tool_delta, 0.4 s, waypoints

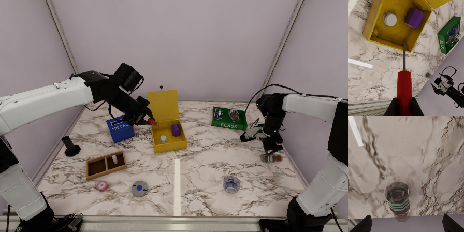R 416 557 464, 16 99 0, 8 -2 100, 84. L -78 418 461, 55 80 25, 57 -58 59, 18. Camera 643, 1 65 76, 100 -2 0

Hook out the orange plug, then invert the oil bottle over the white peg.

R490487509499490491501 L500500500500500500482
